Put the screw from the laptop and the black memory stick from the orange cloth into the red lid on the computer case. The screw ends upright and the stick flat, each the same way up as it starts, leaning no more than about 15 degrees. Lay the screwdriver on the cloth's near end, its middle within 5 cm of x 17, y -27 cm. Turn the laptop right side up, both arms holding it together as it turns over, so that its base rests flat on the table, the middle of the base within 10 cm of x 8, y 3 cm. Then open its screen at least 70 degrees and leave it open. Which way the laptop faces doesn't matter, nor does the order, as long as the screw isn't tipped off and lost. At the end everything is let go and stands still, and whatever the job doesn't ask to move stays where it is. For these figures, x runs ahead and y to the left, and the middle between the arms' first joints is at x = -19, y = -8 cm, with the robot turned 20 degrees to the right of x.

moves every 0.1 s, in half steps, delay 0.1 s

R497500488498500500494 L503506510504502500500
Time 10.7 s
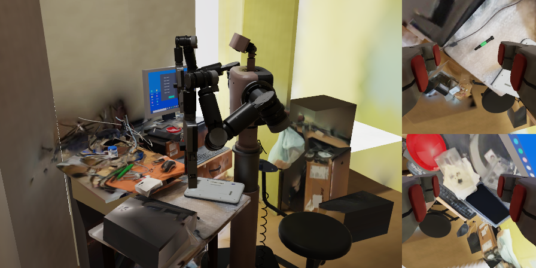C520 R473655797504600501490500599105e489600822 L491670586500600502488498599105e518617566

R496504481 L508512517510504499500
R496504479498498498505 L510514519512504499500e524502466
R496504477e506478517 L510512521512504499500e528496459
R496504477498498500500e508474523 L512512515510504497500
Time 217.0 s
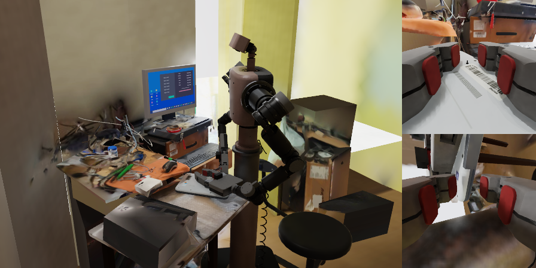C520 R535721692500546411500589546045e575663828 L501715691436506576576500565038e606663611

hold
hold
hold
hold
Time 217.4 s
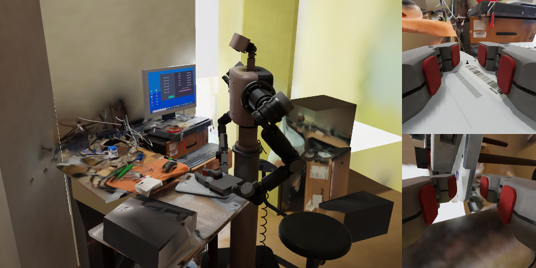C520 R535721692500546411500589546047e575663828 L501715691436506576576500565038e606663611

hold
hold
hold
hold
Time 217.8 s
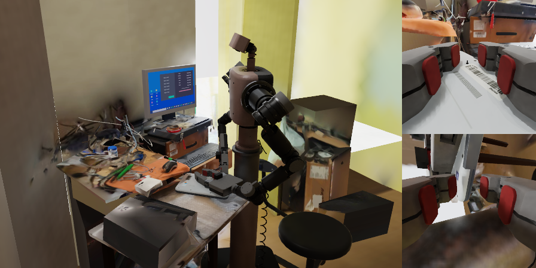C520 R535721692500546411500589546047e575663828 L501715691436506576576500565038e606663611

L498500500
L498500498
L498500496
L498500498500500500483
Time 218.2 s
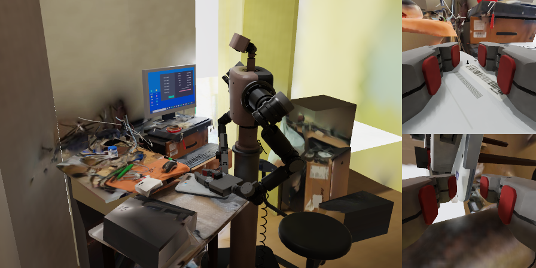C520 R535721692500546411500589546046e575663828 L501715691436506576576500565038e605663611

L498502500500500500483
hold
hold
hold
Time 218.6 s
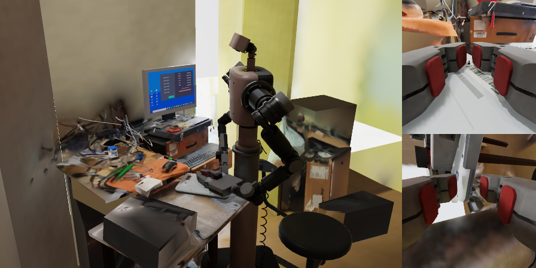C520 R535721692500546411500589546046e575663828 L501715691436506576576499565019e605663611

hold
hold
hold
hold
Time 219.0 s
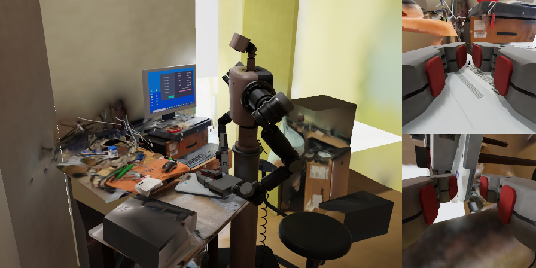C520 R535721692500546411500589546046e575663828 L501715691436506576576499565019e605663611

hold
hold
hold
hold
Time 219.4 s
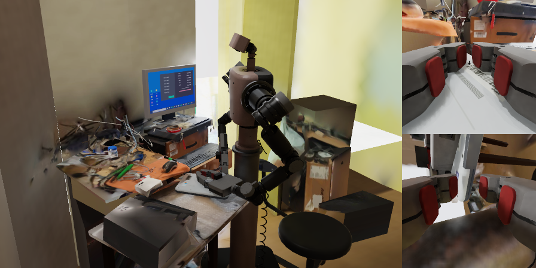C520 R535721692500546411500589546045e575663828 L500715691436506576576499565019e605663611

hold
hold
hold
hold
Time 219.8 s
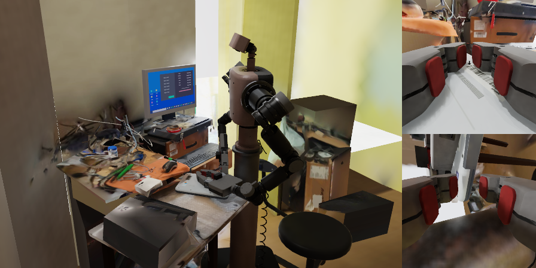C520 R535721692500546411500589546045e575663828 L500715691436506576576499565019e605663611

hold
hold
hold
hold
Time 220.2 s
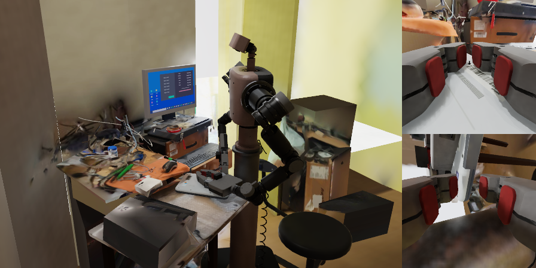C520 R535721692500546411500589546043e575663828 L500715691436506576576499565019e605663611

hold
hold
hold
hold
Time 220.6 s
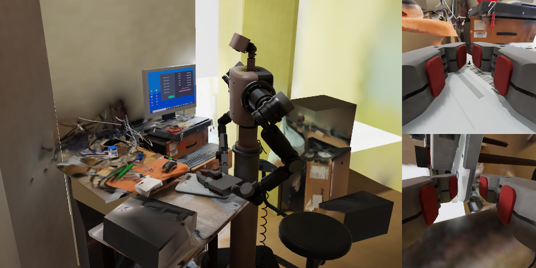C520 R535721692500546411500589546044e575663828 L500715691436506576576499565019e605663611

hold
hold
hold
hold
